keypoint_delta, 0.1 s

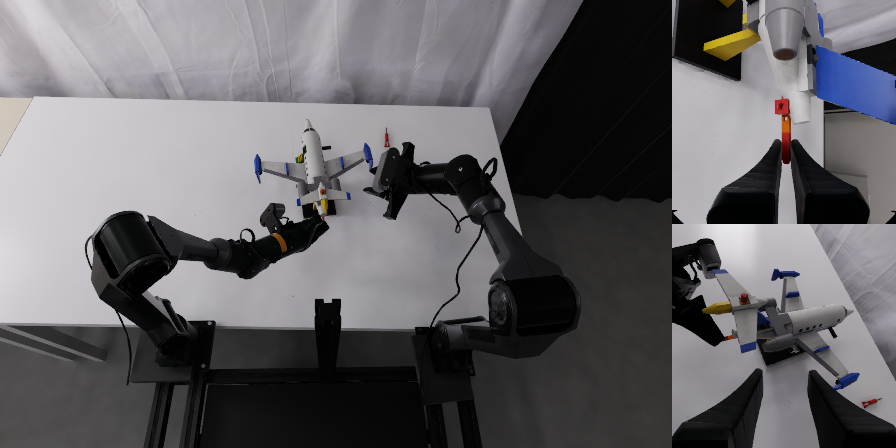R 97 676 492, -66 63 41, 27 -31 91, 38. L -17 797 442, 68 45 58, 51 -86 7, 8. Camera 918, 2 87 49, 100 -2 0

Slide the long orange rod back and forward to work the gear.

R500500500499501496501498504 L502501508496505502504492502
